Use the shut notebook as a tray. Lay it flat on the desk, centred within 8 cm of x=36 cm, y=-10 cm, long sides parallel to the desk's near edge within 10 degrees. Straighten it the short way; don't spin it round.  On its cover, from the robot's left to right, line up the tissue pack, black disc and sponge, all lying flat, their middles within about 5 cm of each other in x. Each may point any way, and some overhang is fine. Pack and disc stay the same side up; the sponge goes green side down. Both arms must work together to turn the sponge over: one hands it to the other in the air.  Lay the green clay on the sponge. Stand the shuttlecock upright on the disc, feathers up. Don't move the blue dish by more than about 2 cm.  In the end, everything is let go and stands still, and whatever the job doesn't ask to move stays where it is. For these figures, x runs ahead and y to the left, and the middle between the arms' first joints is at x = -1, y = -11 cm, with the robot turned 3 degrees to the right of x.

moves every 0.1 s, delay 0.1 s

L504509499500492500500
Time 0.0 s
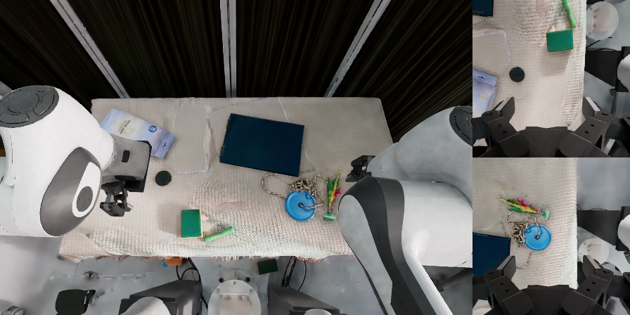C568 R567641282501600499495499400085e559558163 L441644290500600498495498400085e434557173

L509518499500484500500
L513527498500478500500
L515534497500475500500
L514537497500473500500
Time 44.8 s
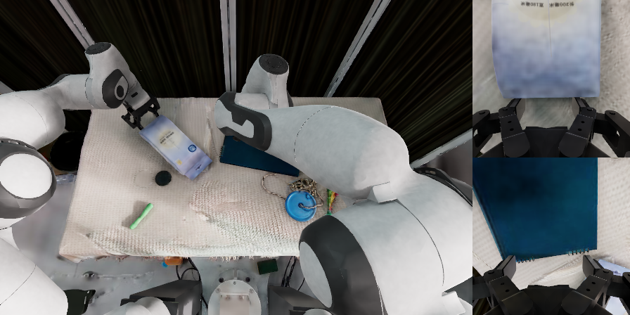C568 R506693356480598505464497407085e545573254 L420712373513598487430500429060e404596274

hold
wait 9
R493500500501495500500 L494488505
R486501502502490501500 L489475511
R486501503502490501500 L488474511
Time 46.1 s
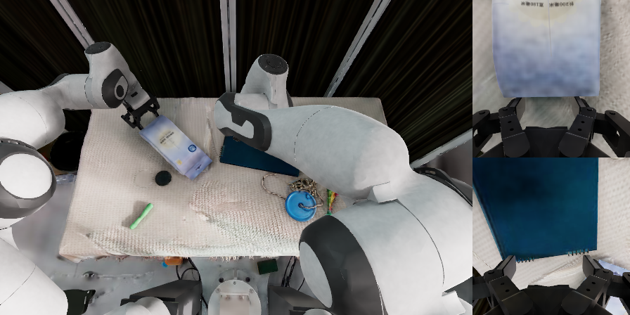C568 R506693356480598505467498406085e545573254 L420711373512598488430500429060e404595274

R483502506502488501500 L492465504499494499525
R481504508502486501500 L499459495499489497525
R485505509502489501500 L503467492498490497522
R483507510502488501500 L505474483498484496514
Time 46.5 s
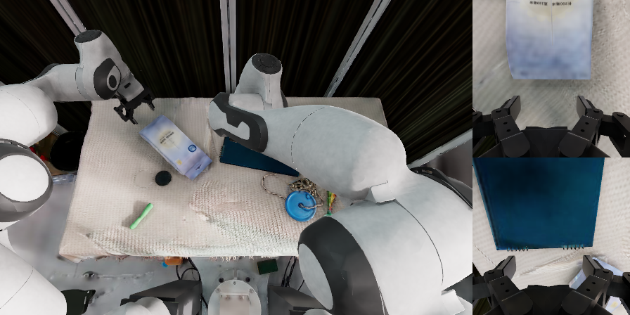C568 R501692356479598504478500402085e545573255 L417702376512599490432501426075e405592272

R481509511502486502500 L508483476498478495506
R477509512502484502500 L510489470498474494500
R475509512502483502500 L510491469499472494500
R474509513502482502500 L510492468499471495500
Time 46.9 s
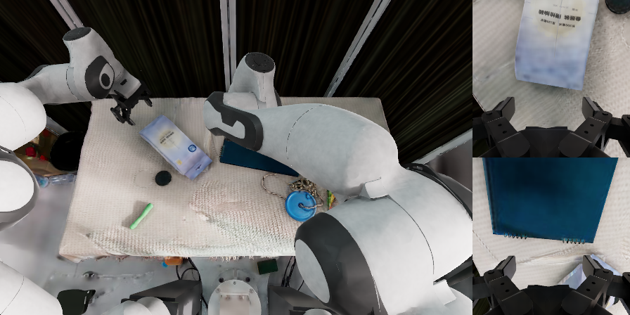C568 R496692357477597504492502400085e544575257 L418697372516598492447502415085e404585268

R473509513502482502500 L511492468499470495500
R473510514502481502500 L512493468499470495500
R473510514502481502500 L512493468500470495500
R473510514502482502500 L511495468500470496500e511470474
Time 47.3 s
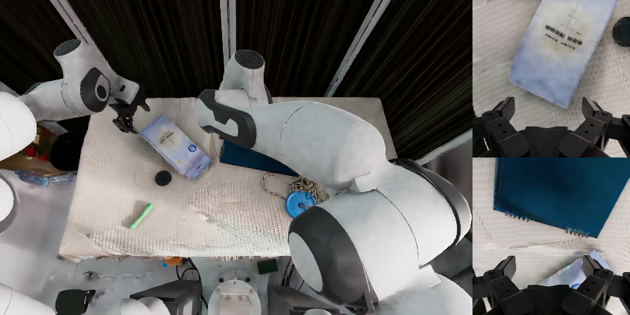C568 R488693359476597502510504401085e543579260 L420696365522598497471503404085e404578262

R473510514502482502500 L511496468500470496500e513471474
R473510514502482502500 L510497468499470496500
R472510513502482503500 L509498469499470496500
R472510513502481503500 L507499470499470497500
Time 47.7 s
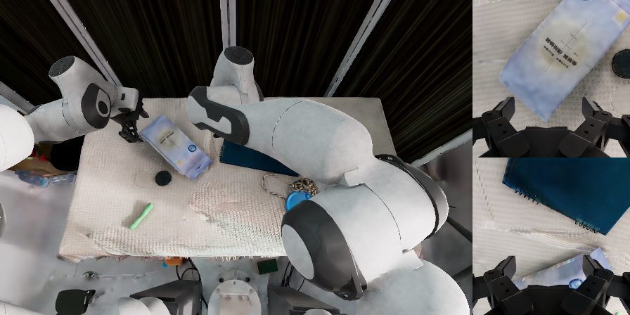C568 R481694361474597499528507404085e542583263 L423696357526597504499504400085e407572256

R472511513502481503500 L507500470499470497500
R472511514502481502500 L508500471499470496500
R472511514502482502500 L509500471500470496500
R471511514502482503500 L509499471500470496500
